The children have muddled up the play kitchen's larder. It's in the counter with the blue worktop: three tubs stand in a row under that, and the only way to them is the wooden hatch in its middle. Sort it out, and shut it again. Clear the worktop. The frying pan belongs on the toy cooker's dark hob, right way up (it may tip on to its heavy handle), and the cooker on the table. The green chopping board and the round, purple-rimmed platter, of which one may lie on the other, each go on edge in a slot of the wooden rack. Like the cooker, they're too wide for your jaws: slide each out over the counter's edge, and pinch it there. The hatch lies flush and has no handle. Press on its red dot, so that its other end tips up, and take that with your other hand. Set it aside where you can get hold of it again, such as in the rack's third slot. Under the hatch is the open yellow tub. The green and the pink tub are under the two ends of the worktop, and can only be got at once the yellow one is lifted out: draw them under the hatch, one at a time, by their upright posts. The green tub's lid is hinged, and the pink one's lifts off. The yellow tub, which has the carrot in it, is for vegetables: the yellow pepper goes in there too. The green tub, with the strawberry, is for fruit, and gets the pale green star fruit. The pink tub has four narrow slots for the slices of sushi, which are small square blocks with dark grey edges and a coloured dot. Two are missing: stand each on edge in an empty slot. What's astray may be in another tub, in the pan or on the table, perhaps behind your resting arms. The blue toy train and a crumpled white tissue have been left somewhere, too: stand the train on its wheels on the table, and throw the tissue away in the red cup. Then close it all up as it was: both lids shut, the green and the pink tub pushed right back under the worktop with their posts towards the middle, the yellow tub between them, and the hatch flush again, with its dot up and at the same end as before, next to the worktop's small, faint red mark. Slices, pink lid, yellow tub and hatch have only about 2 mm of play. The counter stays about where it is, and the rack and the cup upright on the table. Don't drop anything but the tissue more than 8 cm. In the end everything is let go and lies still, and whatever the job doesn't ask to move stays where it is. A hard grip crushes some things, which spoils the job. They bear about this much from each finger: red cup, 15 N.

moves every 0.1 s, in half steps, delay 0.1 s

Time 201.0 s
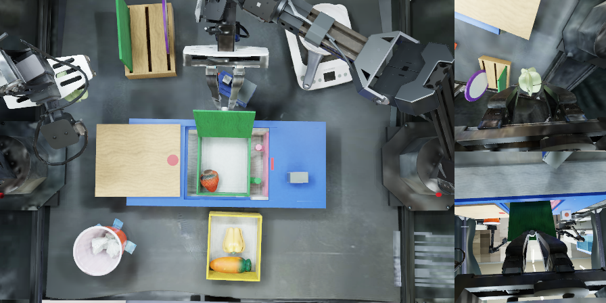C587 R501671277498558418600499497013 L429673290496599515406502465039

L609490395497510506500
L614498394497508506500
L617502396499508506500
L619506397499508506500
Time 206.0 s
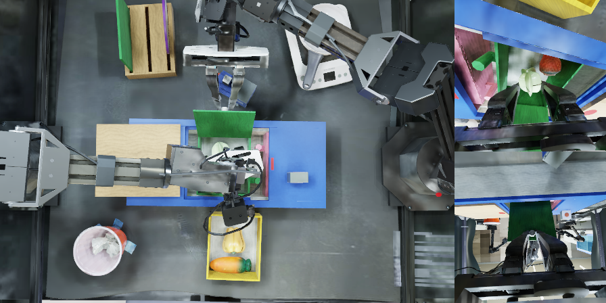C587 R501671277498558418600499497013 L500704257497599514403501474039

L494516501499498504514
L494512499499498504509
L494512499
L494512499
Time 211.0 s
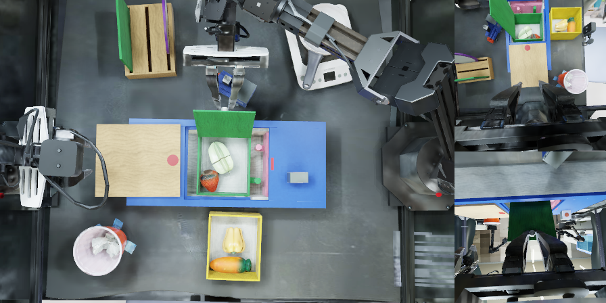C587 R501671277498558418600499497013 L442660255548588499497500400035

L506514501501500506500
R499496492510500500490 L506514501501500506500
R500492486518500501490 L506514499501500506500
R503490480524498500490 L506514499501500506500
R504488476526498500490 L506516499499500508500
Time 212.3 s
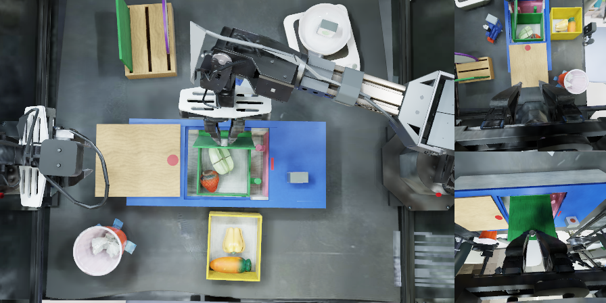C587 R501670262499591459600499496013 L442660255548588499498500400035

R502526440545496500490 L506514499501500506500
R502530443545496498490 L506516499501500508500
R503534448545498498490 L506516499501500508500
R502540452545498498490 L507514497499500506500
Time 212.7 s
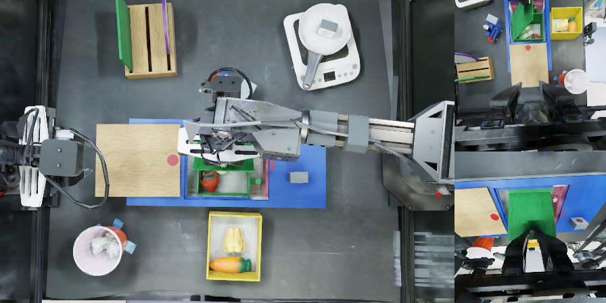C587 R501675253500599485600499496013 L442660256548588499498500400035

R501542458545496500490 L506514499499500506500
R502544464547496500490 L506514499499500506500
R502550466547496500490 L506514499499500506500
R502558468547496498490 L506516499501500506500
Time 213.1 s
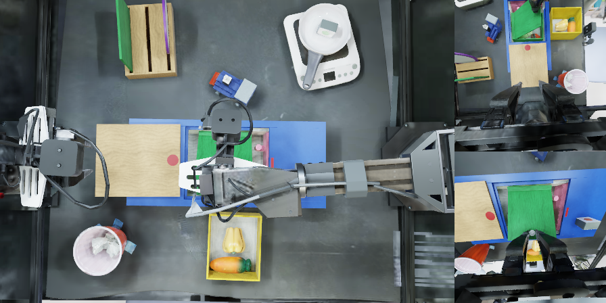C587 R501680247500599511600500496013 L442660255548588499498500400035

R500542478531496497490 L506514499501500506500
R501542482527496497490 L506514499501500506500
R502542486529498497490 L506514499501500506500
R502544488531498497490 L506514499499500506500
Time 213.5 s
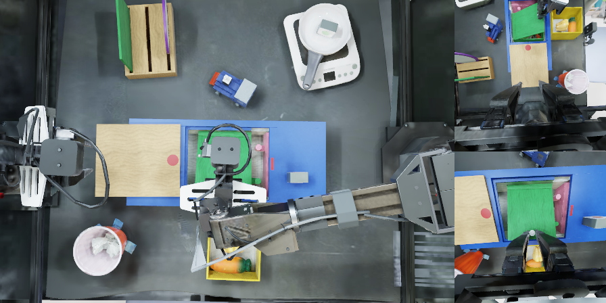C587 R500686244500595530600501496013 L442660256548588499498500400035

R503536492521498497490 L507514497499502506500
R503530494516498499490 L507514497499502506500
R503530496517498497490 L506516499501500508500
R503532496519498497490 L506514499501500506500
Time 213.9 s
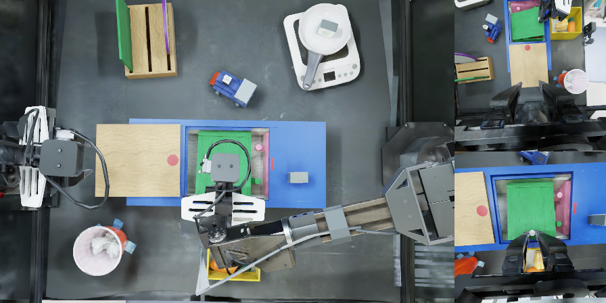C587 R500690242500591540600501497013 L442660255548588499497500400035

R503530496519498497490 L506514499501500506500
R502528498517500497490 L506516499499500506500
R502528498517498497490 L506514499499500506500
R502522500513500498490 L507514497499500506500
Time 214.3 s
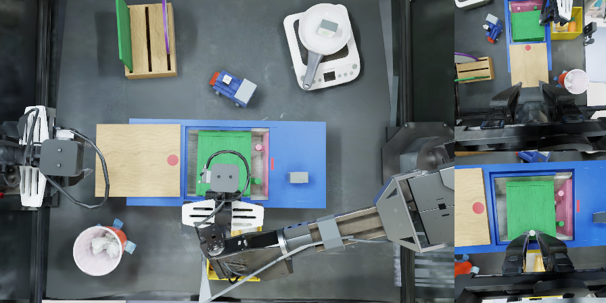C587 R500694242501588548600501497013 L442660256548588499498500400035

R502516500509500497490 L506514499501500506500
R502512500506500499490 L506516499501500508500
R502510502 L506514499501502506500
R501508504 L504516499499500508500
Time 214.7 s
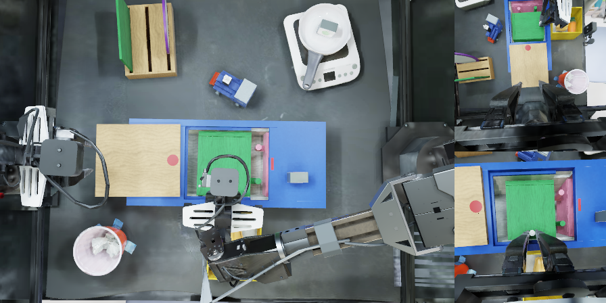C587 R500695241501586550600500497013 L442660256548588499498500400035

R500508500 L507514497499500506500
R502508500 L506514499499500506500
R502508502 L506514499501500506500
R502508502 L506514499501500506500
R500506502 L504516499501500508500
R500508502 L506516499499500508500
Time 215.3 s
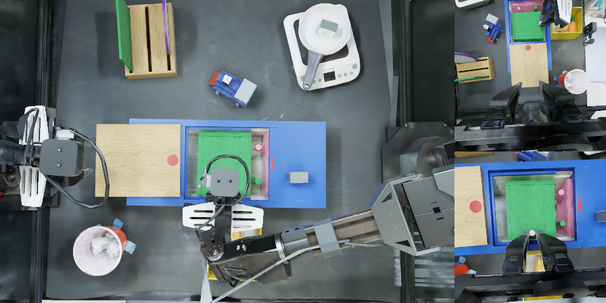C587 R501695241501586550600500497013 L442660256548588499498500400035

R502508502 L506514499499500506500
R502508500 L507514497499500506500
R500506502 L506516499501500506500
R500506502 L506514499501500506500
R502508502 L506514499501502506500
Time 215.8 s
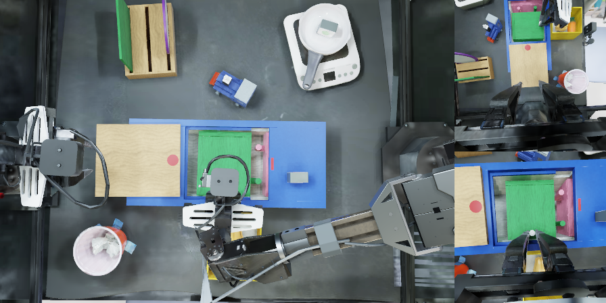C587 R501695241501586551600500497013 L442660256548588499498500400035

R500508502 L506514499499502506500
R502508502 L507514497499500506500
R502508502 L506514499499500506500
R502508500 L506514501501500506500
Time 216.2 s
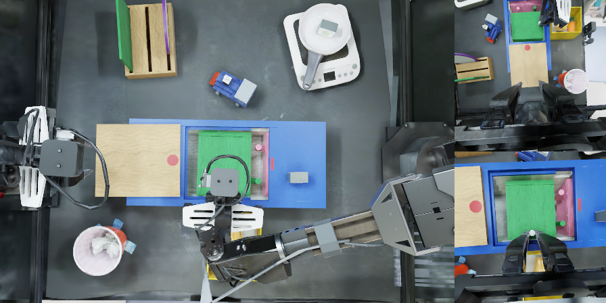C587 R501695241501586551600500497013 L442660255548588499497500400035

R502508500 L506514499501500506500
R500508502 L506514499501500506500
R500506502 L506514499499500506500
R502510502 L506514499499500506500
R500508502 L507514497499500506500
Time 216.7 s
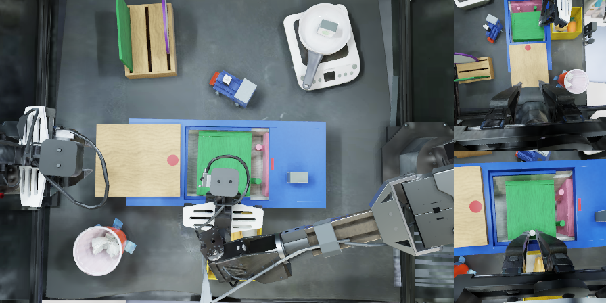C587 R501695241501586551600500497013 L442660256548588499497500400035

R500506502 L506516499501500506500
R500506502 L506514499501500506500
R502508502 L506514499501500506500
R502508502 L506514499499500506500
R500506502 L507514497499500506500
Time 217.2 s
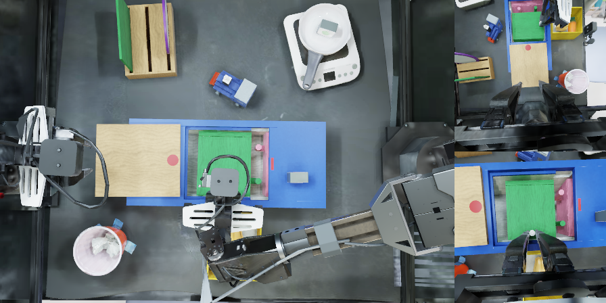C587 R501695241501586551600500497013 L442660256548588499498500400035

R486506502 L507514497499500506500
R471506501 L506514499499500506500
R459506501 L506514499499500506500
R453502500 L506514499501500506500
R453500502 L506514499501500506500
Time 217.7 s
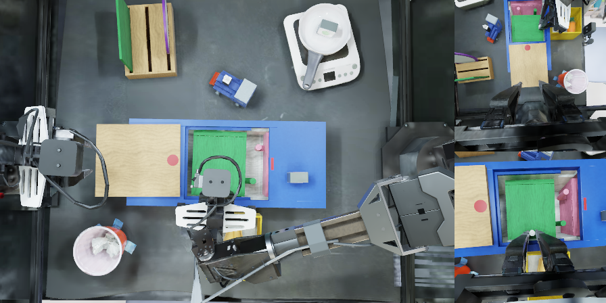C587 R497696241503586551600499496013 L442660255548588499498500400035

R453502502 L506514499501500506500
R467502502 L506516499499500508500
R482506501 L507514497499502506500
R492506501504498501518 L507514497499502506500
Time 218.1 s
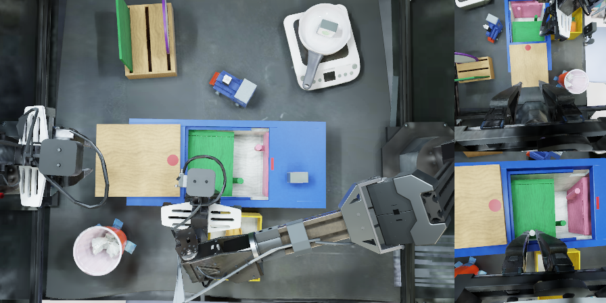C587 R491696242503586551600500496013 L442660256548588499498500400035

R494504501504498501518 L506516499501500508500
R496506499504498501514 L506514499501500506500
R496506499 L508516499501500506500
R498506500 L506514499499500506500
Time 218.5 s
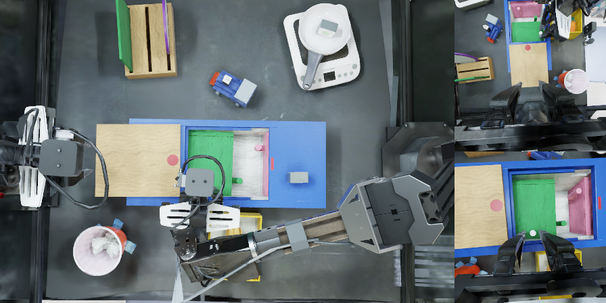C587 R490696242502586551600500496029 L442660256548588499497500400035

R498506502 L506514499499500506500
R496504499 L506516499499500508500
R498474500 L506516499501500508500
R498446502 L506514499501500506500
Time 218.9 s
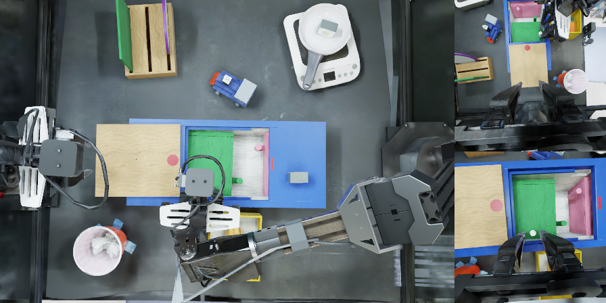C587 R490696242502586551600500496030 L442660255548588499497500400035

R507444509502478500500 L506514499501500506500
R511450516500458502500 L506514499501500506500
R520466524500438502492 L506514499499500506500
R524480528500428500492 L507514497499500506500
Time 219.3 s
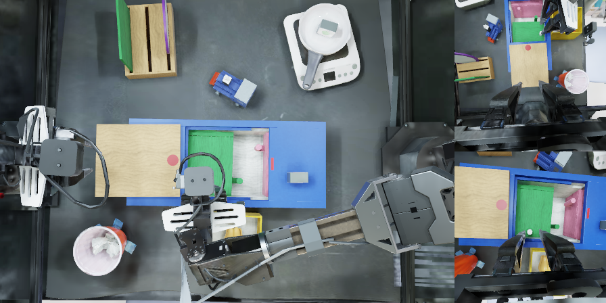C587 R492690242495587549599498513028 L442660256548588499498500400035

R529492531500422500491 L507514497499500506500
R530496536500422500495 L506516499499500508500
R530494540500424502492 L506514499501500506500
R531498542498424500494 L506516499501500506500
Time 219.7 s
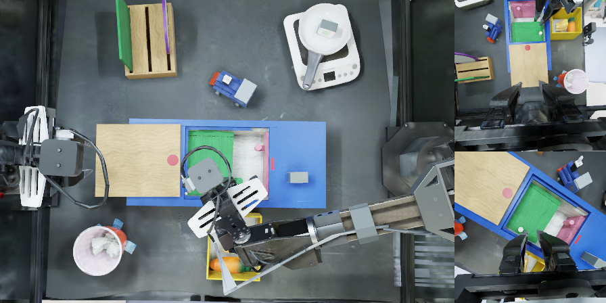C587 R498688244474588539581498558017 L442660255548588499498500400035

R532500538498424500494 L506514499501502506500
R535504534496424497500 L506516499501502508500
R535506532496426497500 L507516497499500508500
R535506532494426499500 L507516497499500508500
